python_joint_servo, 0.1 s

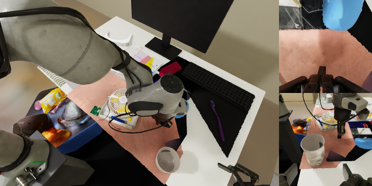R joints 52 -65 -94 -151 -19 123 -97, 350 -327 175, 7 82 -57, 100 -9 0, 88. L joints -27 32 -13 -117 13 148 -42, 459 -73 26, 1 -1 -100, -11 -99 0, 3. Camera 208 -137 715, 42 30 -86, 58 -81 0
right.servo_j([0.904, -1.136, -1.647, -2.630, -0.336, 2.143, -1.695])
right.gripper.move(0.088)
left.servo_j([-0.472, 0.555, -0.220, -2.042, 0.222, 2.575, -0.734])
left.gripper.move(0.003)

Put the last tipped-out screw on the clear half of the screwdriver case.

left.servo_j([-0.454, 0.483, -0.241, -2.074, 0.194, 2.522, -0.721])
left.gripper.move(0.000)
